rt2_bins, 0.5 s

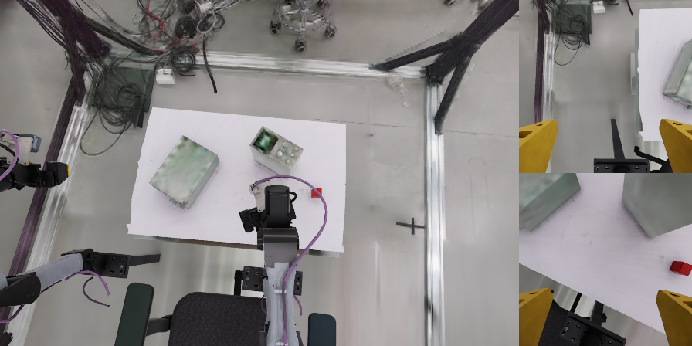R 224 -258 238, 40 21 -89, 42 -91 -2, 93. L 275 358 299, 47 1 -88, 0 -100 -1, 93. Camera 118 -255 1075, 24 2 -97, 9 -100 0

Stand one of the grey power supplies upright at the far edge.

0 155 212 72 125 117 208 0 128 128 128 128 128 128 0
